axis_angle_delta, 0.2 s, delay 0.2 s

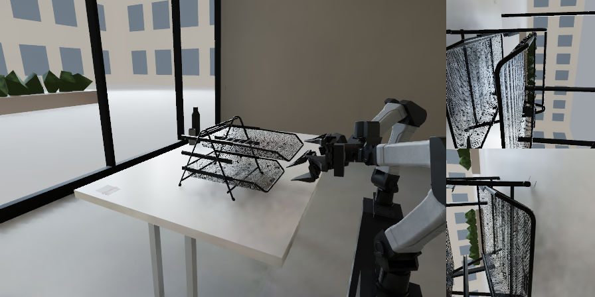R 333 -32 76, 92 0 -38, -38 -1 -92, 50. L 273 29 198, 99 0 -12, 12 -2 99, 50. Camera 125 934 455, 44 -85 -28, -89 -46 0

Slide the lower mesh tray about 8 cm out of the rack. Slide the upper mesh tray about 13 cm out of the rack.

done
